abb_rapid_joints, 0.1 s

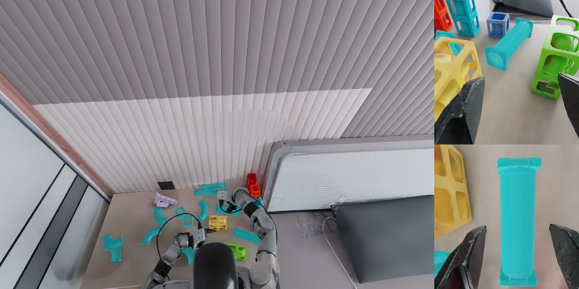R joints -74 -33 58 37 17 39 65, 366 -81 73, 7 36 -93, 96 -27 -3, 53. L joints -13 44 -24 -20 -25 14 -54, 206 3 94, 7 -95 -31, -100 -7 0, 59. Camera -47 -11 1051, 66 -4 -75, -10 -99 -3
T_ROB_R: MoveAbsJ [-74.4,-32.6,58.3,37.3,16.8,39.4,64.6], vmax, fine, tool0;
T_ROB_R: g_MoveTo 53.4;
T_ROB_L: MoveAbsJ [-12.7,44.2,-24.1,-19.9,-24.7,14.0,-54.0], vmax, fine, tool0;
T_ROB_L: g_MoveTo 59.5;

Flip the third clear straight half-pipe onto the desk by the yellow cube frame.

T_ROB_R: MoveAbsJ [-74.3,-31.7,58.9,38.4,15.9,38.5,63.9], vmax, fine, tool0;
T_ROB_R: g_MoveTo 54.3;
T_ROB_L: g_MoveTo 60.4;
